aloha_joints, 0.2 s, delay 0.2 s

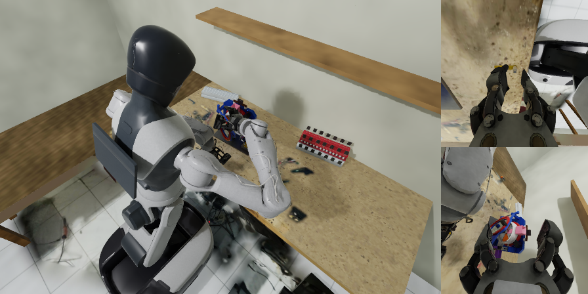R joints -23 -24 29 -121 -76 -36 -14, 366 -38 392, 15 94 -30, 58 16 80, 100. L joints 37 -73 -7 -99 45 -6 -71, 266 -56 61, 2 -28 -96, -100 -10 0, 24. Camera -269 -590 1164, 47 43 -77, 67 -74 0
[0.649, -1.271, -0.129, -1.733, 0.780, -0.100, -1.247, 0.20, -0.396, -0.415, 0.502, -2.103, -1.328, -0.632, -0.250, 0.83]

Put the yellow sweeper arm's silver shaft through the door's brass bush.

[0.629, -1.286, -0.088, -1.697, 0.775, -0.094, -1.208, 0.00, -0.396, -0.415, 0.502, -2.103, -1.328, -0.632, -0.250, 0.83]
